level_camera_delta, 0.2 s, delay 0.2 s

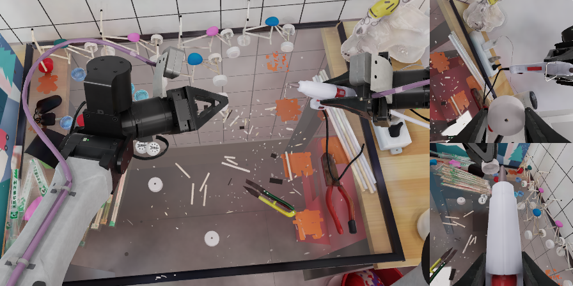R 182 574 318, -88 43 18, 7 -26 96, 24. L 1 596 313, 89 28 37, 41 -85 -34, 28. Camera 853, 0 93 38, 100 0 0

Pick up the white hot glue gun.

R500497500500501500486 L455541487510488530494
